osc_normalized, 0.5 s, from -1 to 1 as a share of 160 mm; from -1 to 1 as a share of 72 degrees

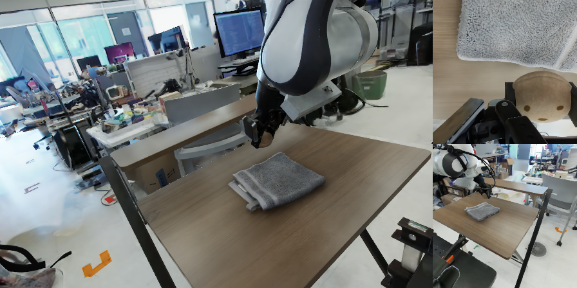R 686 56 105, 41 1 -91, -1 100 0, 46. Camera 274 425 361, 79 -45 -40, -56 -80 -21

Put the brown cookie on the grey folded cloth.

[-0.116, 0.098, -0.295, 0.006, -0.005, -0.002, 0.87]
